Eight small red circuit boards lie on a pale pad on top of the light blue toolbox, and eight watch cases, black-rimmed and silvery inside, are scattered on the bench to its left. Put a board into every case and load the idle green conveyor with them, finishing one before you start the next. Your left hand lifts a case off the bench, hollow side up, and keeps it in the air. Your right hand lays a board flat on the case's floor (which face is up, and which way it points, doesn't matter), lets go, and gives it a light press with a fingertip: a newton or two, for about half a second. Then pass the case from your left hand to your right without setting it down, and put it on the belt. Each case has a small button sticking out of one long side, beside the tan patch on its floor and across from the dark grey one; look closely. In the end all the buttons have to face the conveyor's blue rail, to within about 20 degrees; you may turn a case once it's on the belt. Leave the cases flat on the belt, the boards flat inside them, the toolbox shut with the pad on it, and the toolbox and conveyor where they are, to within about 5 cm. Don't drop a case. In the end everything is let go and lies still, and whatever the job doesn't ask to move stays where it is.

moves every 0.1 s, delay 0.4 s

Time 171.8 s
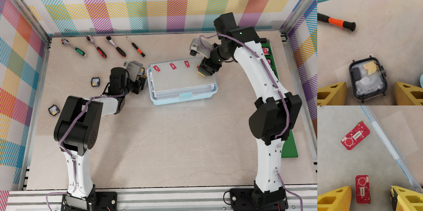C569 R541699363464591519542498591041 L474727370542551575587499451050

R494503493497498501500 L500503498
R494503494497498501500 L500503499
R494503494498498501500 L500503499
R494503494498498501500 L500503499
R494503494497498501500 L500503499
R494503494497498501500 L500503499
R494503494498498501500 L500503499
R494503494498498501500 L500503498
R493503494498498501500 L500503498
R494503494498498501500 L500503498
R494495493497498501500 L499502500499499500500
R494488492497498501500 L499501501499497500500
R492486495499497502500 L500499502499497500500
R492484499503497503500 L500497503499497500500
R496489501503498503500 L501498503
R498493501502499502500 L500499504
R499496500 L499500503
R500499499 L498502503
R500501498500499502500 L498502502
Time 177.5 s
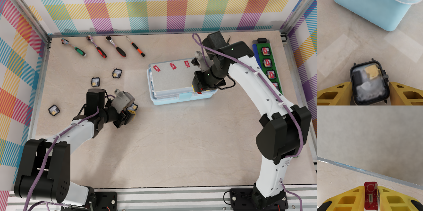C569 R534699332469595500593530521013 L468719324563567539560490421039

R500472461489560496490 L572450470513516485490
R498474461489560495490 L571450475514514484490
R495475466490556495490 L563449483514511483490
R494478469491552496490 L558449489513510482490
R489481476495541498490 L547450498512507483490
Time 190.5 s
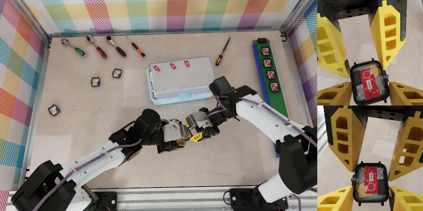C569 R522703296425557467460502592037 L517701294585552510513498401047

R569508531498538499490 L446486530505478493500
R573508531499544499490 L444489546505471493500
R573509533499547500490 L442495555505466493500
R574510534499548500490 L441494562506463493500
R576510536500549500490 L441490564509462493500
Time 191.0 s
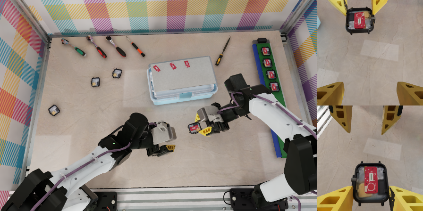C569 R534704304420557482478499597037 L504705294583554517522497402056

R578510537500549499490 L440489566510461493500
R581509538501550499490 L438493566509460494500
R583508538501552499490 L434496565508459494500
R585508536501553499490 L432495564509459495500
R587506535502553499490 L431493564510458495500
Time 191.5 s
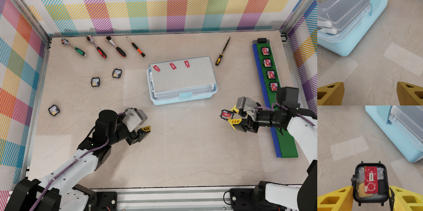C569 R566706314425558533541500591036 L479709312568552552561498421056

R586505533503551499490 L431490565511459496500
R584505531503550499490 L432485569512459496500
R571510526502542499490 L435484568513462497500
R560514521501535499490 L438486564512465498500
R543519514501524498490 L448491553509474499500
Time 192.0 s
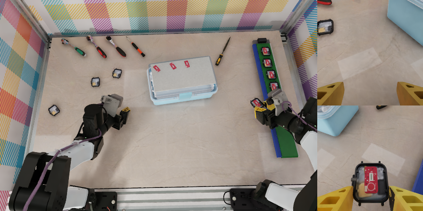C569 R597709325461559570588501548036 L455718330535554577591498459056

R530522510502515497490 L456493546507482499500
R519524505501509497490 L466490535507488498500
R513525502500505498490 L474490528506492498500
R511519500500504498490 L484489519506495498500
R510516500500503498490 L491488515506497499500
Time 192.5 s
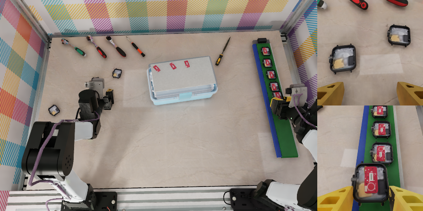C569 R616713332492559580600501509036 L434723350503552585600501496056

R509511499500503497490 L494487512506497499500
R509510499500503497490 L495486512506498499500
R509508499500503498490 L495486512506498499500
R509508500500503498490 L495486512506498499500
R509508500500503498490 L495487510505498499500
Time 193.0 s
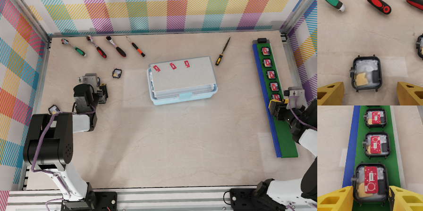C569 R617719332494560580600502506036 L427725355497552585600501503056

R509508500500503498490 L497490507504498499500
R508507499500503498490 L498493504503499499500
R505504499 L499496502
R503501500 L499497502
hold
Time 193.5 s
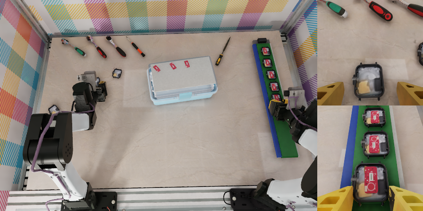C569 R618720332495560580600502505036 L427723357497550587600500504056

hold
hold
hold
hold
R499503499498500501514
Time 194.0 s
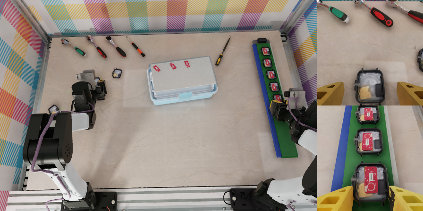C569 R620721332498560580600500503036 L426721358496548588600499504056

R498505498497500502510
R497499495495500503509
R496491492493501504500
R486478494491500504500
R475466497489500504500
R458455507490497503500
R442454513490494502500
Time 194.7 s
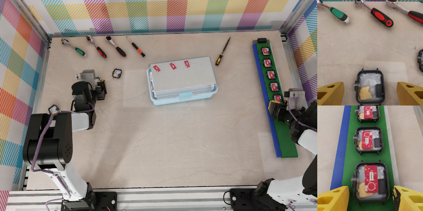C569 R620721331498561579600501502046 L426721358496548588600499504056

R433461513488493502500
R431467510487493502500
R432470509487493501495
R432470509487493500495
R432474511487493498500
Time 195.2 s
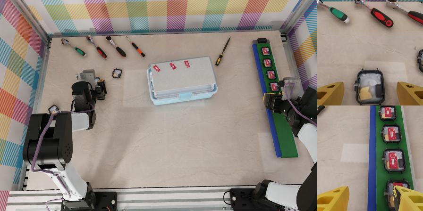C569 R606708336492566575600502508046 L426721358496548588600499504056

R431482511486493497500
R431488508485492496500
R432490507485492495500
R432490508486491494500
R432492508487491493500
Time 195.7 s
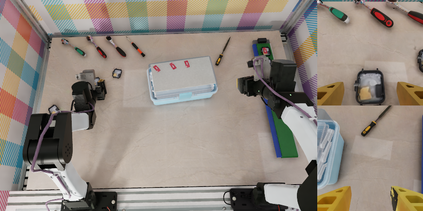C569 R576694345481572567597503524042 L426721358496548588600499504056

R432497507487491492500
R434502505488491491500
R441505503489492491500
R447507502489493491500
R456510501491495492500 L500506501499499500500
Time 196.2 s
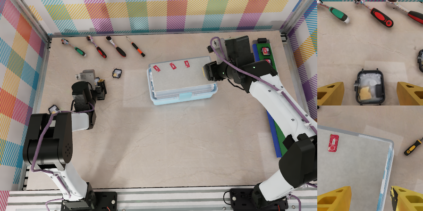C569 R545689355474580555592503539042 L426721358496548588600499504056

R461514502492497493500 L499511503497499500500
R475519497492498494500 L499513503497499500500
R485521496493499495500 L499514501497499500500
R496520492493500495500 L499513498497499500500
R500515492495500496500 L500512498
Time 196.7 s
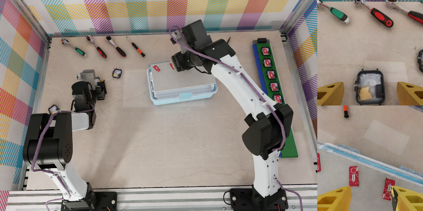C569 R518690364472584547587501549042 L426722359496548588600499504056

R500510492496500496500 L499509499498499500500
R500509492497500496500 L500508499
R500512491496500496500 L500505500
R500514490495499496500 L499504500
R500514490495499496500
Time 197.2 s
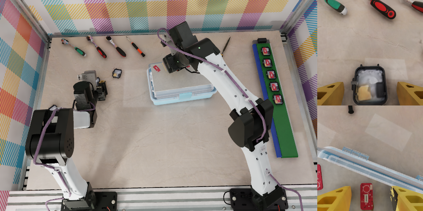C569 R513697365474587543587501550042 L426726359496551586600499505056

R499513491496499496500
R499513491496499497500
R499512491496499497500
R499510492496499497500
R498506493498499498500
R498505494498499498500
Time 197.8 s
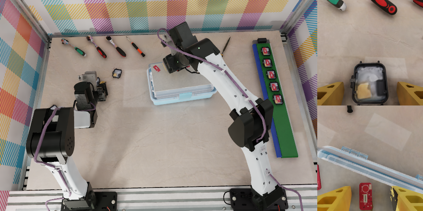C569 R513698365475587543587501550042 L426727359496551586600499505056

R498505494498499498500
R499505494497499498500
R501505495497500498500 L501501499
R501505496 L501501499
R501505496 L501501499
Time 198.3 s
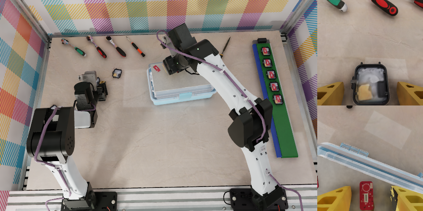C569 R513699364476588542587500550042 L426727359496551586600500505056

R501504497 L501501499
R501504497 L501501499
R501504498
R501504498 L501501499
R501503498 L501501499
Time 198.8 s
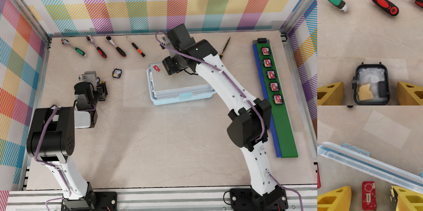C569 R513699364477588542587499550042 L426727359495551586600499506056

R501503498
R501503498
R501503498
R501503498
R501503498
R501503498
R501503498
R501503498499500500460 L500501499499500500460
R501503498499500500460 L500501499499500500460
R500503498499499500482 L500501499499500500463
R500503498499499500489 L500501499499500500464
R500503498499499500489 L500501499499500500464
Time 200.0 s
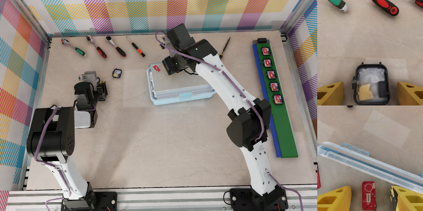C569 R513699364477588541587499550030 L426727359495551586600499506047

R500503498499499500489 L500501499499500500464
R500503498
R500503498
R500495498500499501490 L501495497497501500490
R501488497501500502490 L502490495495502499490
R502477494501503504490 L511478489496506499490
R503467491501506506490 L519466486499511500490
R505465480495515510490 L536462475503519500490
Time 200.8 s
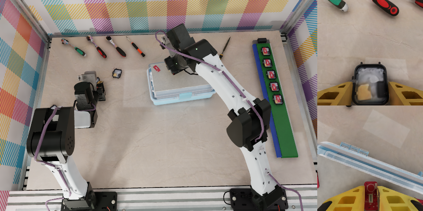C569 R513699364478588541587499549012 L426727359495551586600499506037

R508464469490522512490 L552464463505527499490
R511466456485531515490 L566475452504532499490
R512468448482536518490 L571480449503534499490
R514470443481540517490 L570480450503533499490
R514472443481541516490 L569479450504532499490
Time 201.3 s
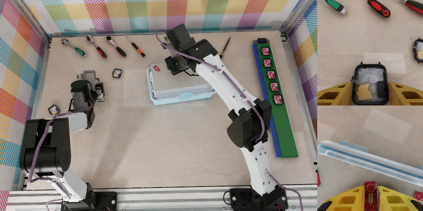C569 R514699361479590539591503542012 L429720353501555583600499500037

R512474446481542515490 L569479451504531498490
R511475447481542514490 L568481451504530498490
R511477447481542513490 L568483452503529498490
R510476449482542512490 L567483452504528498490
R509470452485544512490 L568483453504527498490
